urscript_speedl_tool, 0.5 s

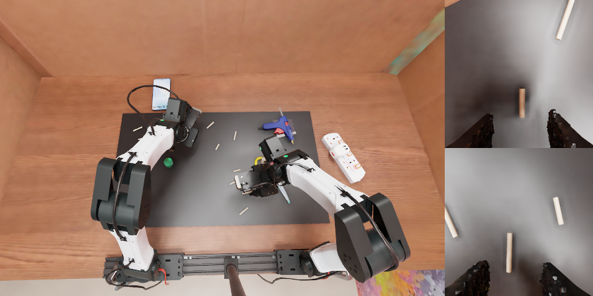R 110 799 163, -41 91 -10, -26 -2 96, 36. L -112 805 366, 17 91 36, 90 0 -43, 37. Camera 853, 1 93 36, 100 -1 0

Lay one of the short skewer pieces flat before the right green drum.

speedl(in_tool([-0.014, 0.002, 0.049, -0.01, 0.00, 0.01]), a=5) # right
rq_move(162) # right
speedl(in_tool([-0.012, 0.000, 0.049, 0.00, 0.00, 0.00]), a=5) # left
rq_move(161) # left
